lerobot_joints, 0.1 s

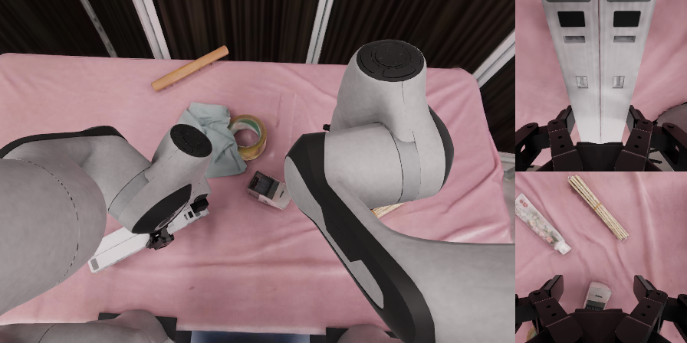R joints 4 -29 15 -157 4 126 67, 336 -154 220, -3 -8 -100, -99 15 2, 80. L joints 4 -12 -22 -168 20 133 -20, 235 244 79, -27 41 -87, -84 -54 1, 58. Camera 90 1 853, 36 1 -93, 6 -100 1
{"right_j1.pos": 3.6, "right_j2.pos": -28.9, "right_j3.pos": 14.6, "right_j4.pos": -156.9, "right_j5.pos": 4.0, "right_j6.pos": 125.8, "right_j7.pos": 67.3, "right_grip.pos": 94, "left_j1.pos": 4.0, "left_j2.pos": -11.8, "left_j3.pos": -21.6, "left_j4.pos": -168.2, "left_j5.pos": 20.0, "left_j6.pos": 132.5, "left_j7.pos": -20.5, "left_grip.pos": 68}

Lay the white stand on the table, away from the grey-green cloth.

{"right_j1.pos": 3.3, "right_j2.pos": -18.4, "right_j3.pos": 22.2, "right_j4.pos": -154.2, "right_j5.pos": 2.1, "right_j6.pos": 132.2, "right_j7.pos": 80.6, "right_grip.pos": 94, "left_j1.pos": 7.9, "left_j2.pos": -13.2, "left_j3.pos": -18.8, "left_j4.pos": -173.9, "left_j5.pos": 19.4, "left_j6.pos": 134.6, "left_j7.pos": -25.1, "left_grip.pos": 21}
